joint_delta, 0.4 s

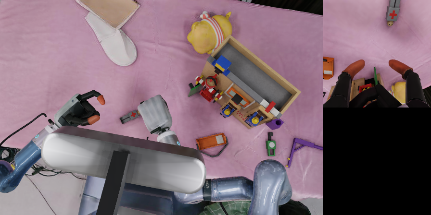R joints 64 -96 21 -111 -24 69 -83, 377 23 139, 26 -10 -96, 71 69 13, 43, tips 29 98 122, 23 133 140, 4 69 73, -14 77 67, -32 79 67. L joints -23 -68 -6 -109 93 63 -88, 335 159 311, 9 -91 42, 95 -4 -30, 35, tips -17 92 120, -3 123 150, 7 71 81, 25 77 72, 45 80 77. Camera 228 -36 1111, 18 4 -98, 20 -98 0

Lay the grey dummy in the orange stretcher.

R557424535628567441550506i500500500l500500500 L500500500500500500500506t500500500i500500500r500500500
